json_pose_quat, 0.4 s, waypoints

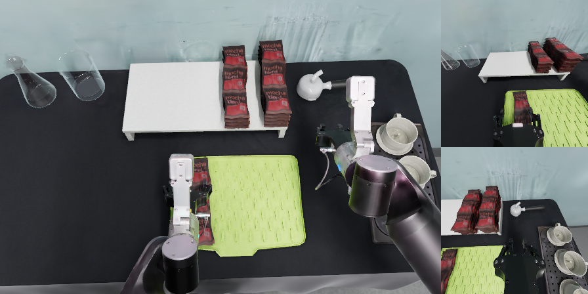R 533 -216 161, 75 0 -66, -1 -100 -1, 28. L 430 102 72, 79 7 -62, 6 -100 -4, 69. Camera 149 1 862, 43 3 -90, 3 -100 -2
{"right": {"position": [0.533, -0.216, 0.161], "rotation": [0.001, -0.910, 0.006, -0.414], "gripper": 0.028}, "left": {"position": [0.430, 0.102, 0.072], "rotation": [0.030, -0.899, -0.016, -0.438], "gripper": 0.069}}

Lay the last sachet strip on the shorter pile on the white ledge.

{"right": {"position": [0.455, -0.312, 0.134], "rotation": [-0.011, -0.916, 0.018, -0.402]}, "left": {"position": [0.410, 0.080, 0.068], "rotation": [0.018, -0.909, -0.042, -0.414]}}
